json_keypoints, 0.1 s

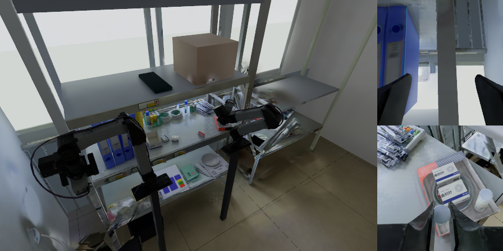R 223 -367 103, 69 -67 -28, -72 -67 -18, 17. L 112 597 233, 48 2 -87, 1 100 2, 87. Camera -678 503 901, 69 -43 -58, -53 -85 0
{"right": {"points": [140.2, -286.5, 136.5, 235.9, -354.8, 106.1, 209.4, -379.2, 99.6]}, "left": {"points": [54.2, 595.4, 337.8, 112.7, 650.7, 234.0, 111.9, 543.8, 231.6]}}

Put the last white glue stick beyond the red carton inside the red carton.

{"right": {"points": [142.0, -285.6, 133.8, 235.6, -355.8, 103.2, 213.5, -376.3, 97.9]}, "left": {"points": [54.1, 595.2, 338.0, 112.8, 650.6, 234.3, 111.9, 543.6, 231.9]}}
